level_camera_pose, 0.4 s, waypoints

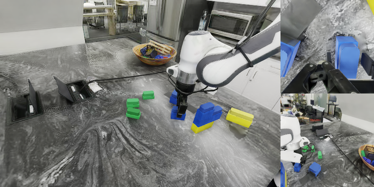R 194 461 523, 0 100 -1, -15 -1 -99, 56. Camera 499, 2 57 82, 100 -4 0
R549615381500600499485499401056

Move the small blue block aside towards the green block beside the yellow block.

R549615381500600500485500401016
